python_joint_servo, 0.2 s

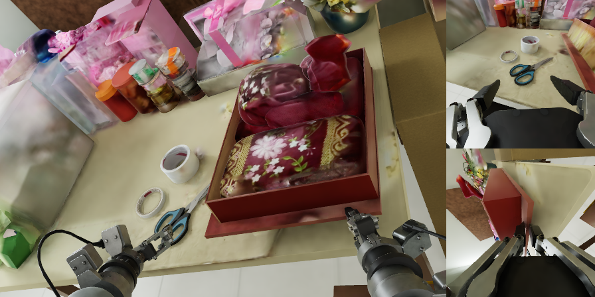R joints -74 67 13 126 115 12 38, 483 -73 76, 83 39 -40, -45 2 -90, 12. L joints 53 -22 2 -129 -89 10 -67, 493 346 97, 78 26 -57, 31 -95 0, 97. Camera 91 -242 705, 63 46 -63, 12 -86 -50
right.servo_j([-1.297, 1.177, 0.227, 2.207, 2.015, 0.202, 0.655])
right.gripper.move(0.012)
left.servo_j([0.925, -0.383, 0.038, -2.251, -1.546, 0.173, -1.164])
left.gripper.move(0.097)

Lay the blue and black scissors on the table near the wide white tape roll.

right.servo_j([-1.322, 1.188, 0.223, 2.171, 2.004, 0.176, 0.625])
right.gripper.move(0.000)
left.servo_j([0.925, -0.383, 0.037, -2.252, -1.547, 0.174, -1.165])
